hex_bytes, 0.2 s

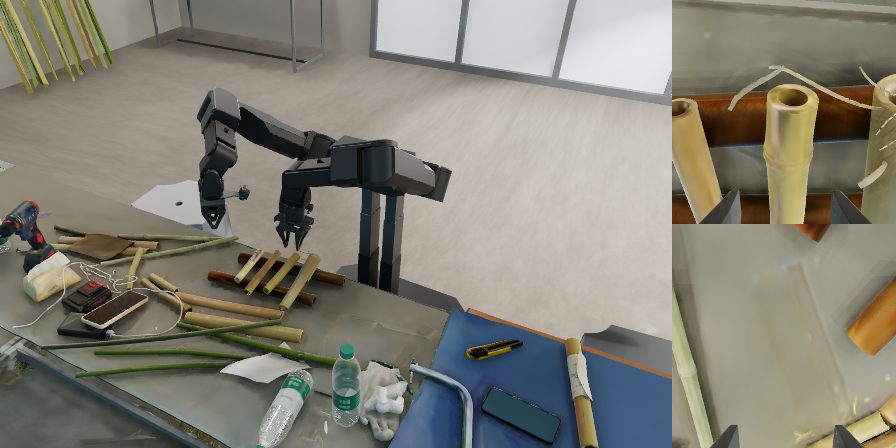R -358 900 1327, -7 100 -1, 26 1 -97, 38. L -128 957 1290, -10 99 -13, 91 4 -40, 36. Base. Camera 1059, 0 56 83, 100 0 0

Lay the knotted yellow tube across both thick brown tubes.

8008008008008008009C57D07FE6277F67FC812A01800800800
